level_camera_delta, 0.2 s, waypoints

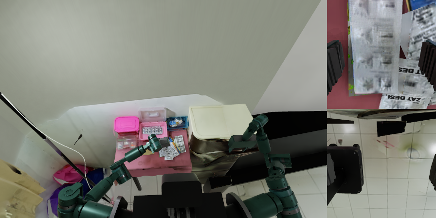R 471 1078 520, 0 100 2, 100 0 5, 80. L -33 1180 589, 17 95 24, 96 -22 18, 65. Camera 1221, -1 77 63, 100 2 0

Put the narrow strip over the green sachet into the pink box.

R500500500500500500500 L498504501500500501499
